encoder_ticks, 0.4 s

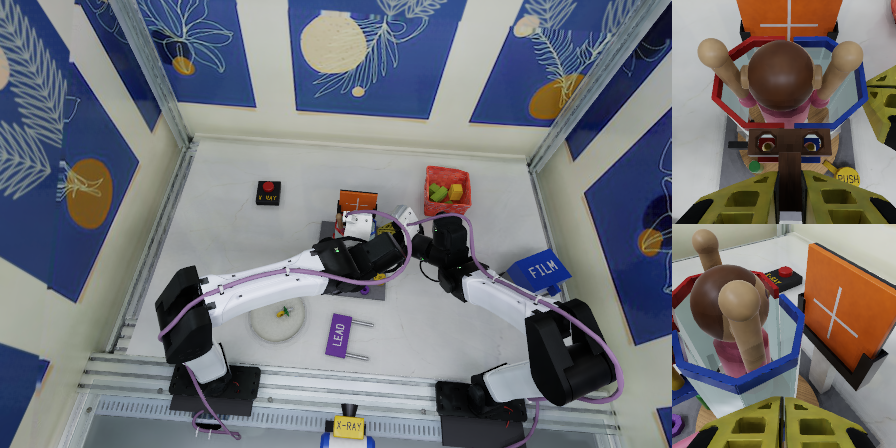R joints 25 85 40 22 -30 -13, 346 -55 162, 51 78 -35, 84 -55 1, 0. L joints -61 95 81 -48 -38 -50, 281 9 197, 71 -3 -71, -3 -100 1, 10. Camera -119 40 946, 52 2 -85, 7 -100 2
2330,3019,2501,2293,1704,1899,0,1350,3129,2966,1501,1621,1479,10

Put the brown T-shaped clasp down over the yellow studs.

2330,3019,2501,2293,1704,1899,0,1347,3131,2962,1500,1620,1476,0
